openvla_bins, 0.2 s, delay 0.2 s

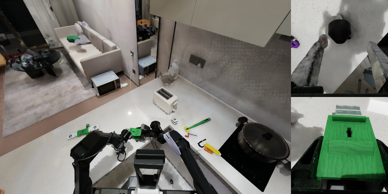R -73 287 982, -94 6 32, 19 -71 68, 66. L -192 375 879, -18 51 84, 85 52 -13, 61. Camera 966, 0 -70 -72

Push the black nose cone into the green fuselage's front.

128 128 128 128 128 128 133 128 129 128 128 128 128 156
